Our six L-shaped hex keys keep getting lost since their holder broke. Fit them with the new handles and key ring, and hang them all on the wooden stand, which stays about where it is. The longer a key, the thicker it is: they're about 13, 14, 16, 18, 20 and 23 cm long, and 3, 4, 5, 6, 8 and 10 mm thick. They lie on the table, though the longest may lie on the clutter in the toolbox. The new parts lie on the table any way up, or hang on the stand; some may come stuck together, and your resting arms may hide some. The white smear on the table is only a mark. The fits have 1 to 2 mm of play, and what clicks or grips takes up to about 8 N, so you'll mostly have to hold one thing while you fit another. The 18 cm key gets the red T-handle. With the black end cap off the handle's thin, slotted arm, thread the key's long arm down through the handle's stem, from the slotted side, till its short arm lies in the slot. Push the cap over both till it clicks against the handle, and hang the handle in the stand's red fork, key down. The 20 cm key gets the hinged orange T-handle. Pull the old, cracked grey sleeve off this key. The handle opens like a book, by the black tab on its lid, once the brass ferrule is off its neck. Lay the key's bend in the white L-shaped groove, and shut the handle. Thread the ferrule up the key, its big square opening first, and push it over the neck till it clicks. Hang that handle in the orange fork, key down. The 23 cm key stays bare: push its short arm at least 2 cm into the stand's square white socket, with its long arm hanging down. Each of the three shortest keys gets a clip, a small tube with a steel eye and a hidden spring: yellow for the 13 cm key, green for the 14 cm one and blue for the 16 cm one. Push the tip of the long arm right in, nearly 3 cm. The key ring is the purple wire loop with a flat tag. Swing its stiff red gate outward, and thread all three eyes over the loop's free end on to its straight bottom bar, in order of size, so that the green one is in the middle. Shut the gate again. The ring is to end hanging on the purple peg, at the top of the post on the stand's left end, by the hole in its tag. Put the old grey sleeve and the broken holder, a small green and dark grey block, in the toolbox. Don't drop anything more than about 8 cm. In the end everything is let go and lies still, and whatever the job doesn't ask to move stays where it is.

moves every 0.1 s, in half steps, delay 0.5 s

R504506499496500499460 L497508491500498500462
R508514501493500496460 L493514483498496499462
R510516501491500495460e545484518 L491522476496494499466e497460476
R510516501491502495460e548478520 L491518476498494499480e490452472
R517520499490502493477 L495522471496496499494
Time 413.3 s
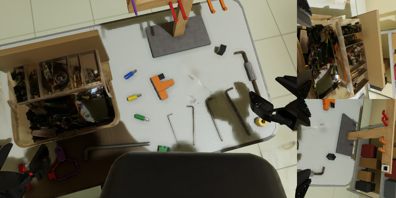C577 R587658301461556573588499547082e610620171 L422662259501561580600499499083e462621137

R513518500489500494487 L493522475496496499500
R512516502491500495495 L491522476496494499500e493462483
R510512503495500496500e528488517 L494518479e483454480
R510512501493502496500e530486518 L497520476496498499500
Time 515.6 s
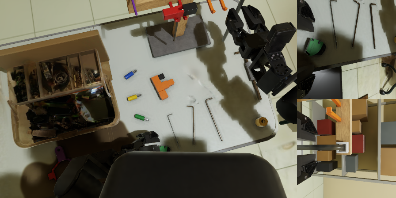C577 R576655360478517596598499522026e635626228 L518700250563577512518500402068e424640183

L506504502
L502502501500500500460
L500500500500500500460
L500500500500500500460
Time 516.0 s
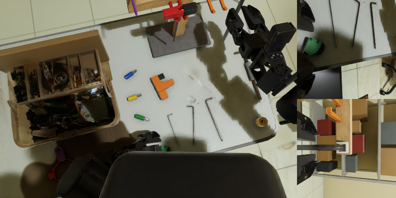C577 R576655360478517596598499522026e635626228 L519701251563577511518500402068e425641183

L500500500500500500460
L500500500500500500464
L500500500500500500464
L500500500500500500464
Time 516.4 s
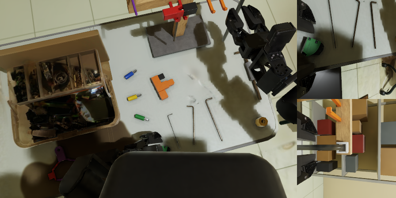C577 R576655360478517596598499522026e635626228 L520702251563577511518500402053e426642183

hold
hold
hold
hold
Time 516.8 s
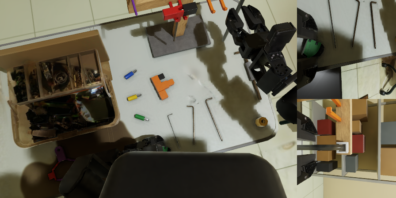C577 R576655360478517596598499522026e635626227 L520702251563577511518500402037e426641183

R501500490 L498488499
R504498480 L494476498
R506498475 L494470498501498498490
R506496475 L492472499
R505496478 L492476498499498497490
R504496480 L485486493498496493490
R504498480 L476496490499494491490
R504498480 L469502486499492491490
R504498482 L468502488499492489490
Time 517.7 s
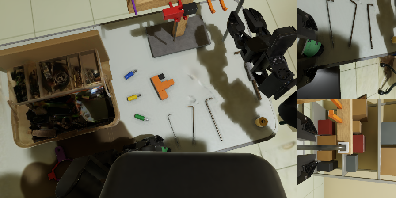C577 R577655357478517596598499522026e637624225 L520697250564576512519500402037e425641182

R504496482 L469502486499492489490
R504496480 L467504485499492491490
R502498486 L478504489497496495490
R502500494 L477502495497494495490
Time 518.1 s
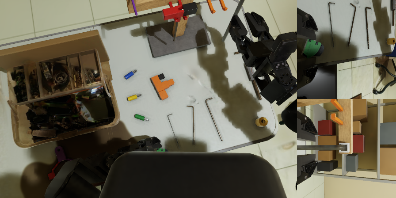C577 R578654353478517596598499522026e638622222 L517695249567573513521498402037e422637178

L473496498498492493490
L466498493498490493490
L468498494498490493490
L466498493496492492490
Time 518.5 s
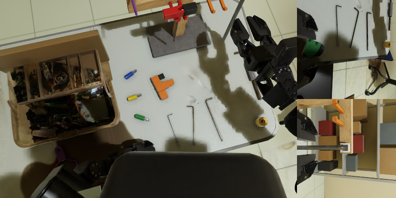C577 R578653350478517596598499522026e639620219 L512695246572568516526496404037e418630170

L466498495497492491490
L476500497499494496490
L477498499496494499490
L477488505497492497490
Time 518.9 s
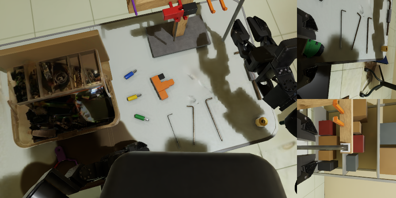C577 R579653349478517596598499522026e639620219 L507694246574564520531493405037e415625166

L474486510497490497490
L474486509495492496490
L472486510495492496490
L472488510497492497490
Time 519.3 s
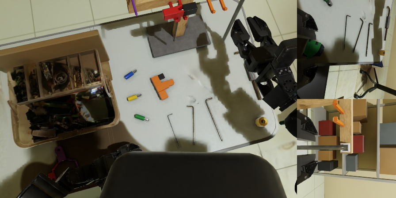C577 R579653349478517596598499522026e639620219 L502693245576560523535490407037e414620163

L472488508497490497490
L479490506497494497490
L483488507497494497490
L482484511496492499490
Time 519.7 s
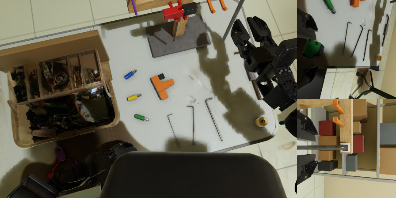C577 R579653349478517596598499522026e639620219 L497690247577559525541486410037e413617161

L479482512496490499490
L479480514496490499490
L477482514494490498490
L477482514494490498490
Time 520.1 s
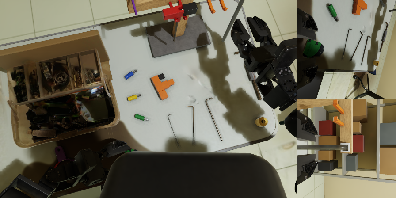C577 R579653349478517596598499522026e639620219 L493688248577558528545482412037e413615159

L477482514496492501490
L482484511496492501490
L483482514496492499490e511504491
L483480514496490501490
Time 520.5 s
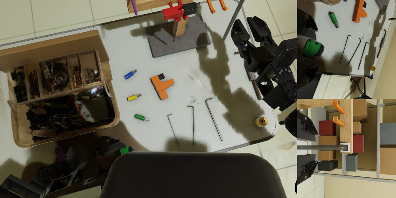C577 R579653349478517596598499522026e639620219 L489685251576558531550479416037e413614158

L482476517496490501490
L484476516496490501490
L482478517497490501490
L482476517497492501490
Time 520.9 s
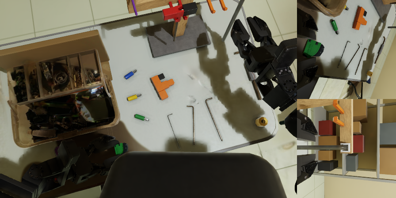C577 R579653349478517596598499522026e639620219 L485681253574559533555475420037e414613157

L482476517496490501490
L488482513497492501490
L487484515497492501490
L483484520495490503490
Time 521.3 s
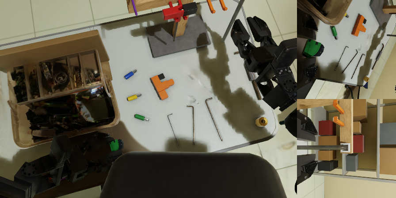C577 R579653349478517596598499522026e639620219 L482678255571560536561472425037e415614156

L481482526497490503490
L481482526497490503490
L482482524497488503490
L482480524497488503490e493514523
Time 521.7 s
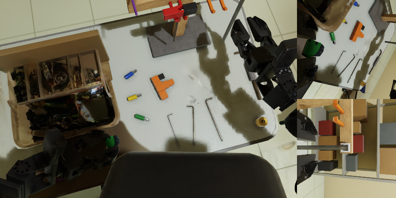C577 R579653349478517596598499522026e639620219 L479674258569562538565470430037e416616156

L488486517497494501490e490504520
L486492519497494503490
L482498524496490505490
L485496527496490505490
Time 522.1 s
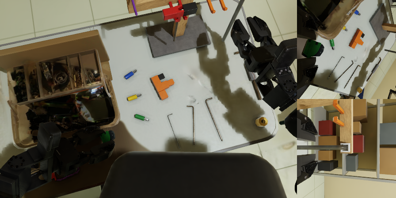C577 R579653349478517596598499522026e639620219 L476671262565565540571469436037e416619159

L485496527495490503490
L485496529495490503490
L482496530497488503490e487508536
L489494522499492502490e479490521
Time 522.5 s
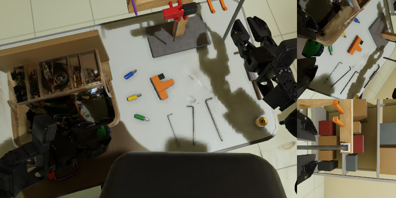C577 R579653349478517596598499522026e639620219 L473669265561567542575468442037e415622163

L488500517497494503490
L487504521495492503490
L487502527495490503490e480494531
L486502529497490503490e472482529
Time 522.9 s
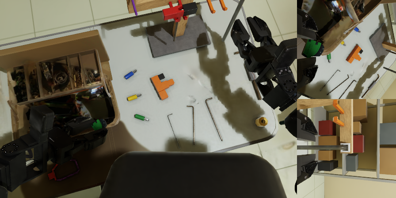C577 R579653349478517596598499522026e639620219 L469669270555571544580469449037e415627170

L484506524494492505490
L486506525494492505490
L486504523497492503490e476478524
L490510520497494501490e473470512
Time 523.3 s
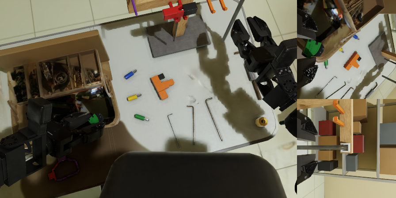C577 R579653349478517596598499522026e639620219 L467670275551573545584469455037e413628176

L489522513495494503490
L491524514497494503490
L493522517497494501490
L490522518497494501490e494496513
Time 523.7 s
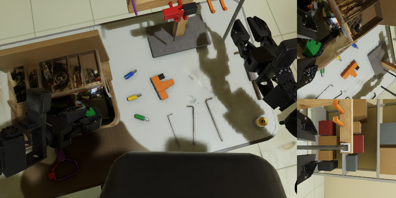C577 R579653349478517596598499522026e639620219 L464671280546576546588470462037e409626182

L490522518497494501490e491494514
L493516510
L499516504
L499520502
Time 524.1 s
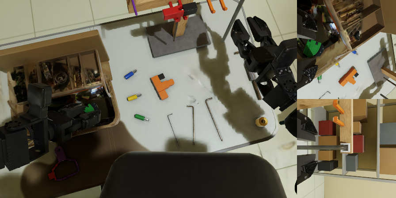C577 R579653349478517596598499522026e639620219 L461674283542578546590471467037e406624184

L500524500
L501522498
L500518500
L503518499
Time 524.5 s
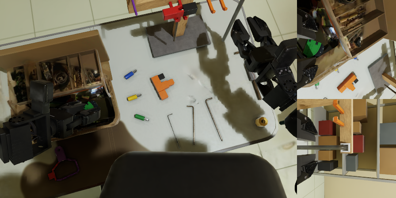C577 R579653349478517596598499522026e639620219 L460678286540579546591471470037e406623186

L503516499
L503514499
L500512500
L500512500
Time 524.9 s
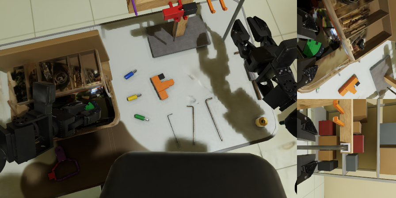C577 R579653349478517596598499522026e639620219 L460682286540579547591472470037e406624186

L500512500
L502510501
L502510501
L502510501
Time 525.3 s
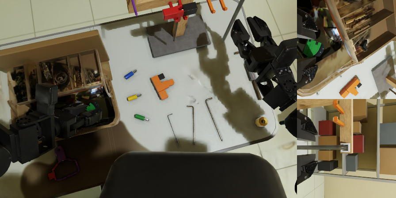C577 R579653349478517596598499522026e639620219 L460685286540579547591472470037e407625185

L500510500
L501512498
L501512498
L501510498
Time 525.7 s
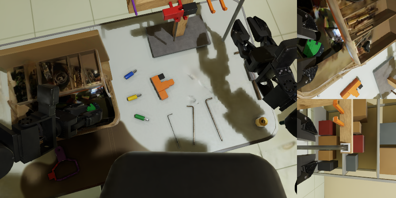C577 R579653349478517596598499522026e639620219 L460687286540579546591472470037e407625185

L502510501
L502508501
L502504501500498500514
L499500502500498500512
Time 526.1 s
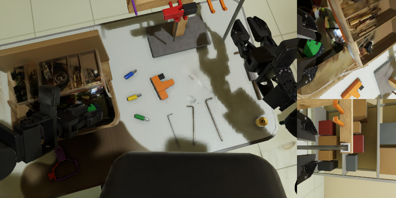C577 R579653349478517596598499522026e639620219 L460689286540579547591472470037e407625185

L502500501500500500511
L500500500500500500505
hold
hold
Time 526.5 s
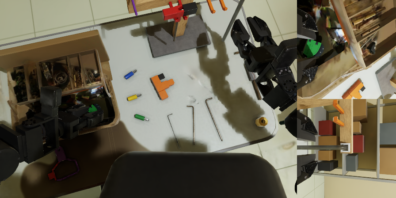C577 R579653349478517596598499522026e639620219 L460691286540579546591472470037e408626184

hold
hold
hold
hold
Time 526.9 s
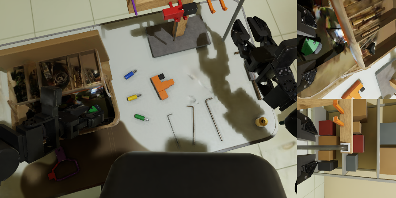C577 R579653349478517596598499522026e639620219 L460691286540579547591472471048e408626185

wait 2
L500464500
L500426500
L499404508501500503500
L499404510499502504500
L510422520486504506500
L514440530472504508500
L525450533467504511500e470436648
L525456533467504512500e489438641
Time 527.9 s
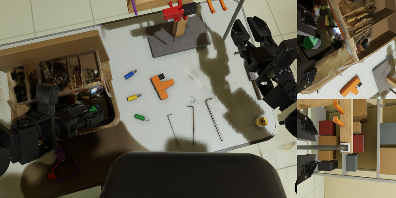C577 R579653349478517596598499522026e639620219 L460682285539580546591471472048e407625187

L526470525474502509500
L522478524484500505500
L520484515486498504500
L522484516486496504500
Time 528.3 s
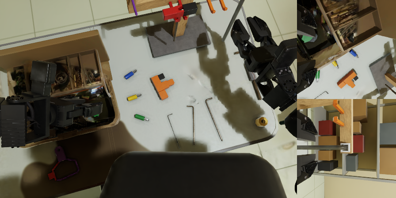C577 R579653349478517596598499522026e639620219 L463668288536587533592471474048e402619205

L522486516486498504500
L525490514489496503500e506464542
L525494512491494503500e500462534
L520496510492494506500
